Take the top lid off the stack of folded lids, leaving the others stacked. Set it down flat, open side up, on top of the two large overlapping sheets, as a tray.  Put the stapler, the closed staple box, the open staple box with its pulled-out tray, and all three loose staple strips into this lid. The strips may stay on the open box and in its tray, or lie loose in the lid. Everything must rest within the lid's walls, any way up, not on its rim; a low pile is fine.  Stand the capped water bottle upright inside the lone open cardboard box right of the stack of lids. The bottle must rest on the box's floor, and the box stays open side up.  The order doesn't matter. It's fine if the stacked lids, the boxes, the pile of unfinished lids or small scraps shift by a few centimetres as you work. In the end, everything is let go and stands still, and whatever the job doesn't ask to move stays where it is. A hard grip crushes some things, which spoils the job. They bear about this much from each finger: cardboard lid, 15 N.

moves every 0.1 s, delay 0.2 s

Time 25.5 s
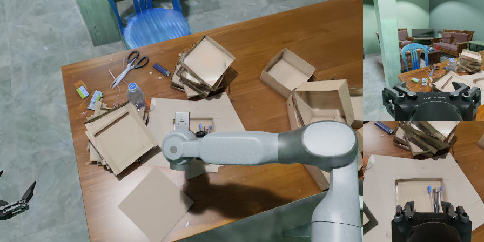C566 R507749356512585551599487499060e583654305 L388708306527528592596499472102e414722169

R451461522508477508500e510495498
R452462523508477509500e510500498
R451466524507478509500
R452467527507480507500
R454474529506486505500
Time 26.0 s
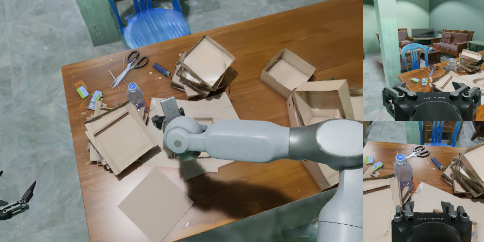C566 R479729369472575560590499544060e584650305 L388708306527528592596499472102e414722169

R459484529504492503500e473509504
R469494524502497501500e473511504
R476500518
R487500509
R495499503
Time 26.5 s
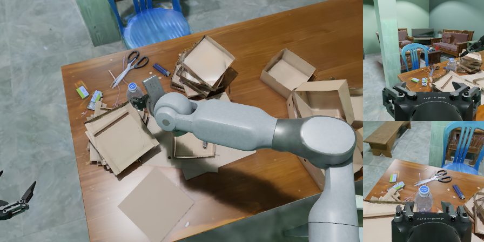C566 R464723381463571560585499553060e577651306 L388708306527528592596499472102e414722169

hold
hold
hold
R495507505
R491514510
R491518513
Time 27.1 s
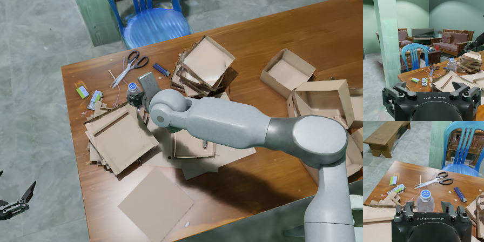C566 R462724383462571560584500554060e573652306 L388708306527528592596499472102e414722169

R492517513
R493515513
R494515512
R495514512
R495513511
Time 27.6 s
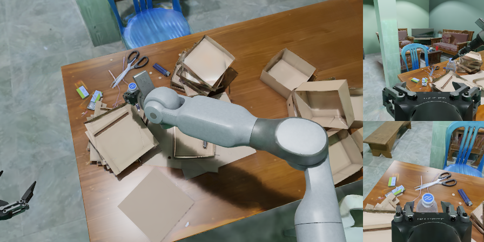C566 R457731389462571560584500554060e566656306 L388708306527528592596499472102e414722169

R497508506500500500460
R500503502500500500460
R501500501500500500460
R501500501500500500469
R501500501500500500472
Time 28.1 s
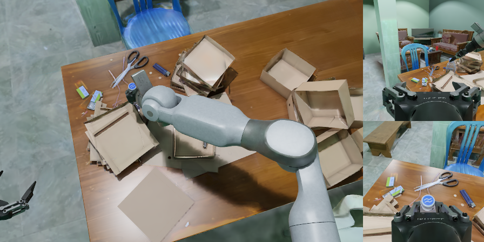C566 R456735391462571560584500554029e563658306 L388708306527528592596499472102e414722169

R501500501500500500472
R501500501500500500472
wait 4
R502487500
R505474500
R506454501
R507442501
